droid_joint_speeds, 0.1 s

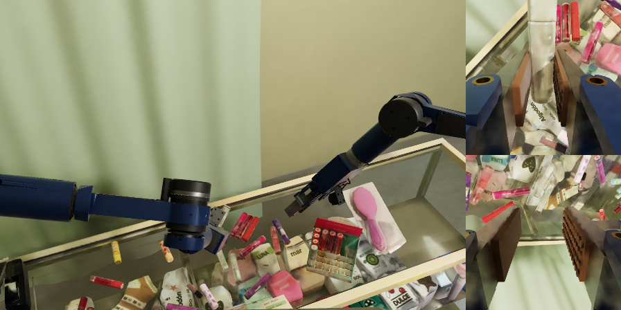R joints 9 45 -85 -55 -54 7, 519 -109 232, 7 55 -83, -65 66 38, 31. L joints -7 68 -93 127 -70 112, 512 74 173, 67 -10 -73, -42 -87 -26, 15. Camera -120 30 936, 76 0 -65, -1 -100 -2

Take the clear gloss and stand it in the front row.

[0.03, -0.02, 0.18, 0.47, -0.06, -0.95, 0.57, -0.04, 0.07, -0.16, 0.42, 0.04, 0.25, 0.88]
